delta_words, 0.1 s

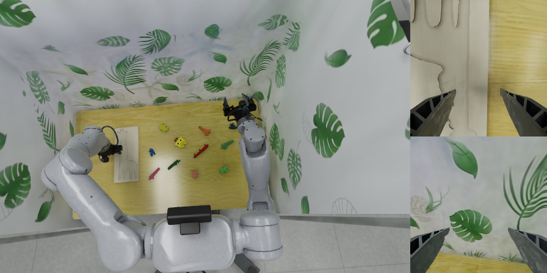R 120 876 501, -21 28 94, 98 3 21, 78. L -509 1150 314, 0 100 0, -99 -1 -13, 58. Camera 1191, -1 94 33, 100 1 0

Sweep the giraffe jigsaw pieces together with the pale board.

L left 1 down 6 near 1 close 1
